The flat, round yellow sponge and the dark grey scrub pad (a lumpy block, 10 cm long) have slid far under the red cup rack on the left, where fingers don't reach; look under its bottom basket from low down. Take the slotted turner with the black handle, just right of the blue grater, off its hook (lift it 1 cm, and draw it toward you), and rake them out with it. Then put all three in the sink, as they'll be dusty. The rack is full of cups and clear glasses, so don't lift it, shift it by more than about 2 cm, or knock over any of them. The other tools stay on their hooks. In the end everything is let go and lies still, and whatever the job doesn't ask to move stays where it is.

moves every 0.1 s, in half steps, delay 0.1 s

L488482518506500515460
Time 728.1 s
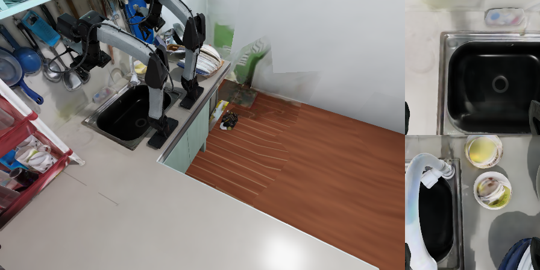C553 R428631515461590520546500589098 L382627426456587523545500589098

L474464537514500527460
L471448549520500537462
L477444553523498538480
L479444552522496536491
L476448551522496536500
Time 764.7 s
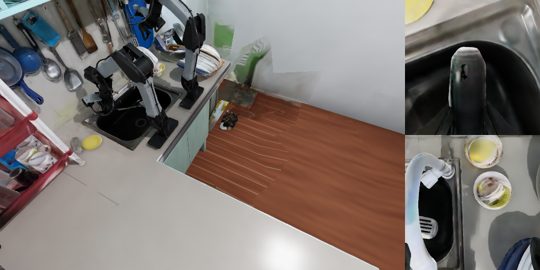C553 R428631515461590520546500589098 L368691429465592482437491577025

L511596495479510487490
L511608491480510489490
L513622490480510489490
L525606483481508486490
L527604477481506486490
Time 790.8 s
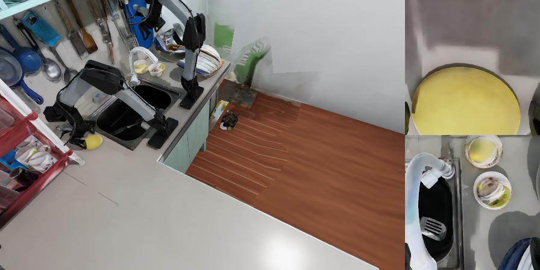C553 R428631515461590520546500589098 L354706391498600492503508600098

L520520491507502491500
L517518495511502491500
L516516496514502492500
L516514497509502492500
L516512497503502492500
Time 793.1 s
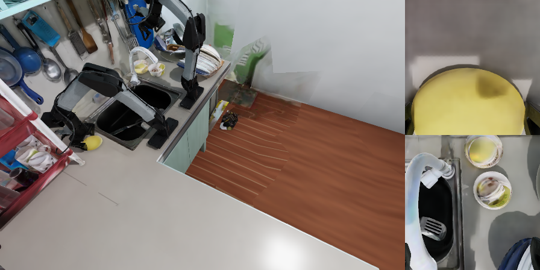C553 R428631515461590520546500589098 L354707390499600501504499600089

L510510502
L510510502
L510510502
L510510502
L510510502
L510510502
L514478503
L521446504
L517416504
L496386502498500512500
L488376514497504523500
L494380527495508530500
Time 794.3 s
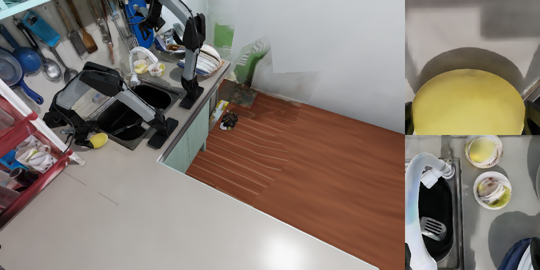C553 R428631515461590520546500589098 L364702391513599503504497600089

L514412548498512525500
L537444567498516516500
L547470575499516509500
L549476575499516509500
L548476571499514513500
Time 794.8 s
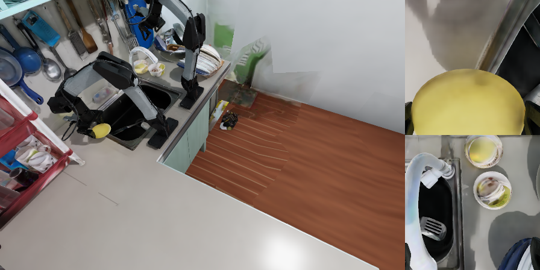C553 R428631515461590520546500589098 L371692400508600501512498599089

L546474572500514515500
L546484572500512515500
L545496570502512514500
L538500560501508513500
L532516549501506513500
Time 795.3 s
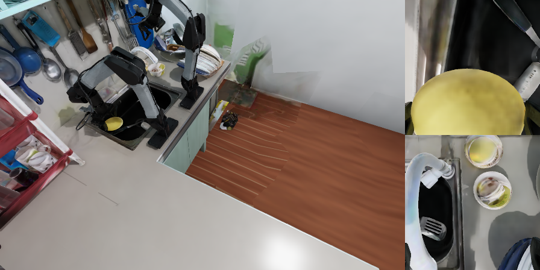C553 R428631515461590520546500589098 L382694413507600500524498597089

L526532545501504513500
L525532537502504510500
L520538531501502508500
L511550526502500510500
L515562524501500508500
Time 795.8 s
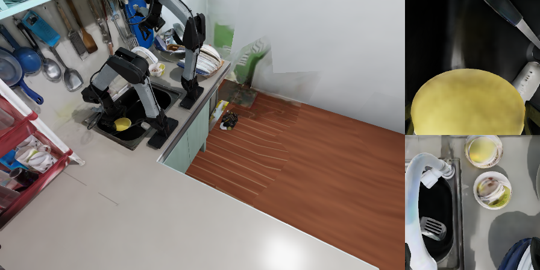C553 R428631515461590520546500589098 L387704419504600500528499596089

L520572522
L519574520501502502500
L514568518
L513566516
L509558516
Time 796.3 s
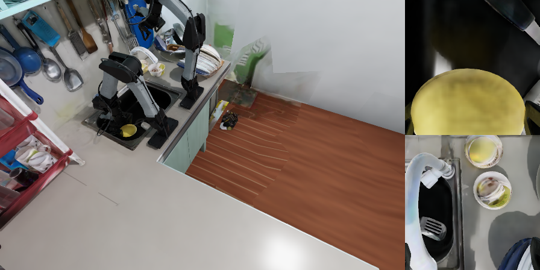C553 R428631515461590520546500589098 L390722422503600500529499596089

L509552516
L505532513
L501524513
L495520513
L497520512
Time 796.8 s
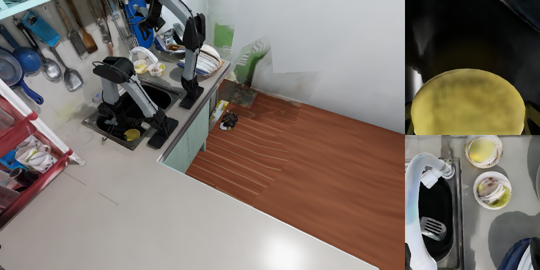C553 R428631515461590520546500589098 L391733422503600500528499596089

L501514513
L499510513
L497508512
L495508513
L495508513
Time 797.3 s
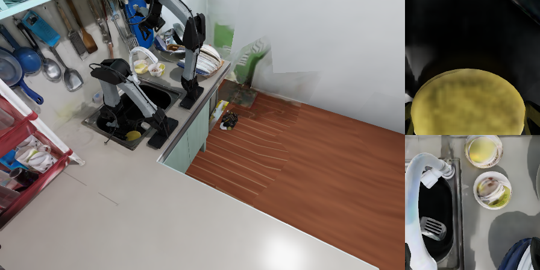C553 R428631515461590520546500589098 L392738422504600500528499596089

L495506513
L495500513
L493494514
L493492514502502506500
L493492514502502506500
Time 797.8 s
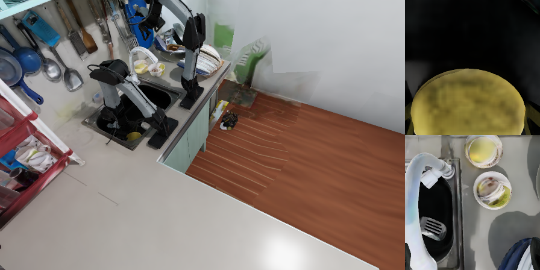C553 R428631515461590520546500589098 L392740422504600500528499596089

L493492514502502506500
L493492514502502506500
L492490512502500506500
L492492508
L492492506
L491492504
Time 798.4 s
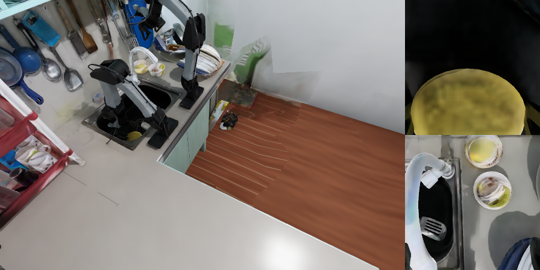C553 R428631515461590520546500589098 L392740423504600500529499596089

L493492503
L494494502
L498496501
hold
hold
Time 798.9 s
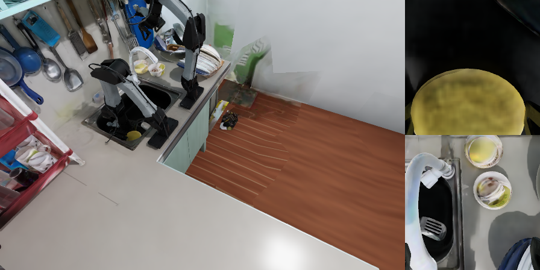C553 R428631515461590520546500589098 L391739424502600500529499596089

hold
hold
L500500500500500500514
L500500500500500500510
L500500500500500500506
hold
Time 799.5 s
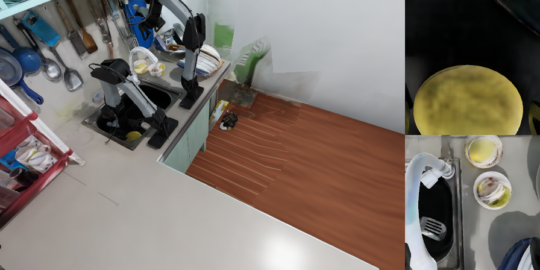C553 R428631515461590520546500589098 L391739424502600500529499596098

hold
hold
L496486502
L493470503
L487444505
L480426509
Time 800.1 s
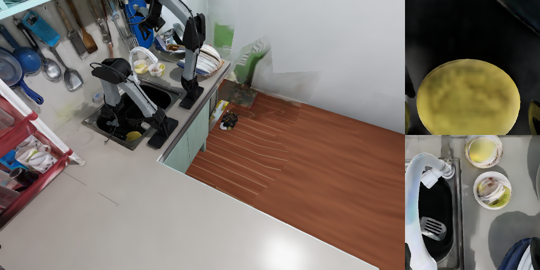C553 R428631515461590520546500589098 L392736423503600500529499596098

L468406511501500506500
L458392514502500510500
L455384511503500512500
L455380506505500511500
L455378502504500509500
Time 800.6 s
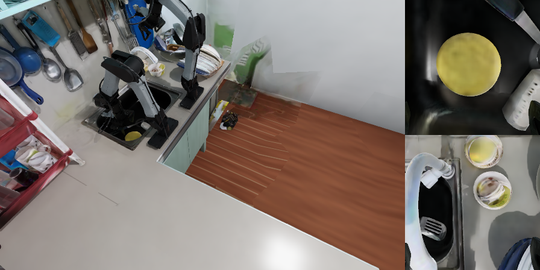C553 R428631515461590520546500589098 L392718424505600499529499596098

L456374499504500509500
L455372495502500510500
L453370492502500510500
L455370491502502510500
L457370490504502509500
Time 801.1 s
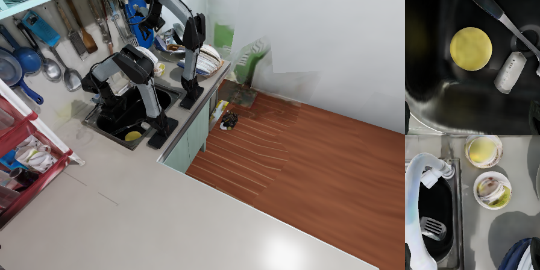C553 R428631515461590520546500589098 L389690423505600499529499596098

L462412492502502510500
L467454494502502510500
L482484494
L486488493
L484488494
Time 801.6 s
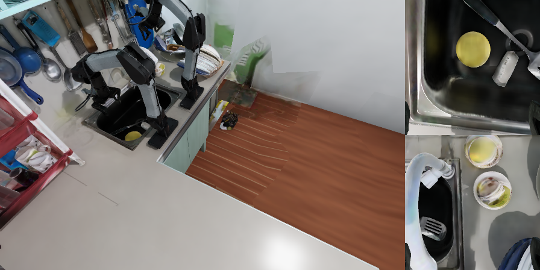C553 R428631515461590520546500589098 L386678423502600500529499596098

L484488494
L487492495
L492498497
L497502497
L497502499
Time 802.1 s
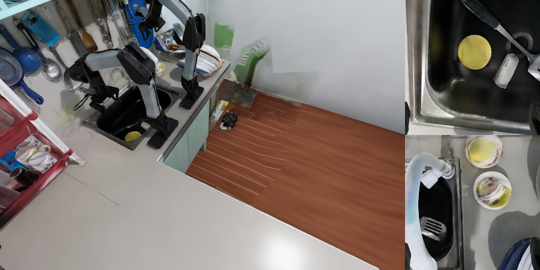C553 R428631515461590520546500589098 L384676423501600501530499595098

L499504498
hold
hold
hold
hold
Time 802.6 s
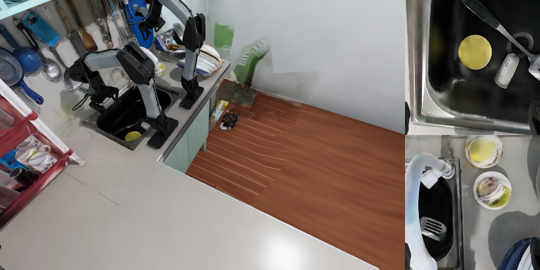C553 R428631515461590520546500589098 L384676422501600500530499595098

hold
hold
hold
hold
hold
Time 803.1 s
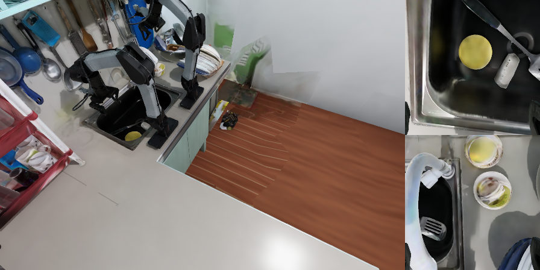C553 R428631515461590520546500589098 L384676422501600500530500595098

hold
hold
hold
hold
hold
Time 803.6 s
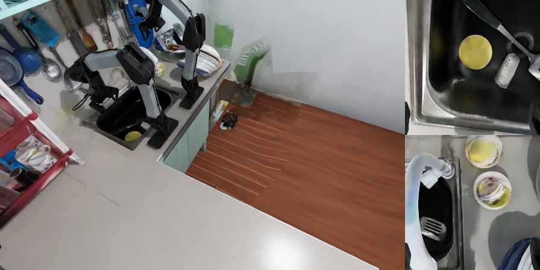C553 R428631515461590520546500589098 L384676422501600500530500595098

done
